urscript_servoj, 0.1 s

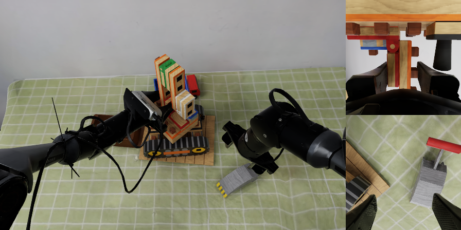R joints 31 89 -59 -3 55 85, 271 -140 118, 17 8 -98, -72 -67 -17, 66. L joints -17 103 -46 40 -50 -24, 402 44 179, 65 -74 -19, 75 66 0, 42. Camera 13 -3 711, 54 5 -84, 1 -100 -5
servoj([0.5457, 1.5565, -1.0213, -0.0540, 0.9515, 1.4768]) # right
rq_move(85) # right
servoj([-0.3022, 1.7979, -0.7961, 0.6954, -0.8667, -0.4233]) # left
rq_move(148) # left

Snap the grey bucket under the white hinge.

servoj([0.5333, 1.5984, -0.9981, -0.0719, 0.9884, 1.5642]) # right
rq_move(84) # right
rq_move(176) # left
